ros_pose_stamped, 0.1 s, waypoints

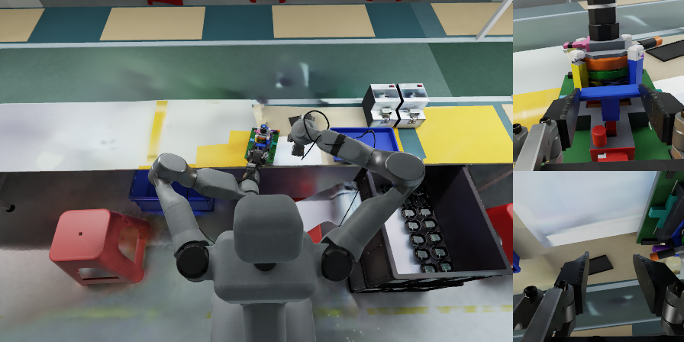R 581 -170 171, 50 -2 -86, 17 98 8, 41. L 606 -9 93, 94 -21 -28, -22 -98 0, 50. Camera -160 26 1257, 47 -1 -88, -2 -100 0
right_pose: {position: {x: 0.5813, y: -0.1702, z: 0.1713}, orientation: {x: 0.094, y: 0.961, z: 0.017, w: 0.261}}
right_gripper: {position: 0.0406}
left_pose: {position: {x: 0.6060, y: -0.0088, z: 0.0927}, orientation: {x: 0.795, y: -0.090, z: 0.596, w: 0.065}}
left_gripper: {position: 0.0498}

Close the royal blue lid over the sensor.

right_pose: {position: {x: 0.5815, y: -0.1701, z: 0.1715}, orientation: {x: 0.097, y: 0.962, z: 0.015, w: 0.255}}
right_gripper: {position: 0.0402}
left_pose: {position: {x: 0.6042, y: -0.0084, z: 0.0852}, orientation: {x: 0.796, y: -0.089, z: 0.594, w: 0.066}}
left_gripper: {position: 0.0364}
